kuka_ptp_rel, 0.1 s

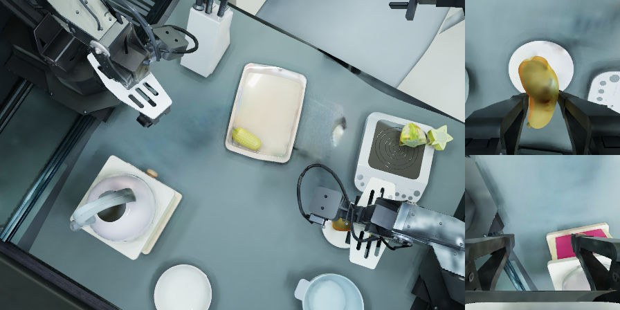R joints -5 -27 40 -8 79 -77, 51 -274 162, 14 -6 -99, 25 97 -2, 62. L joints 5 -5 39 0 57 -6, 28 199 74, 0 1 -100, -98 -18 0, 30. Camera 135 -18 766, -16 -9 -98, -48 87 -1

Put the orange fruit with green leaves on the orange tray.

R: GRIP(61.6)
L: PTP_REL {A1 -0.07, A2 0.02, A3 0.06, A4 0.00, A5 -0.04, A6 -0.05}
L: GRIP(19.8)
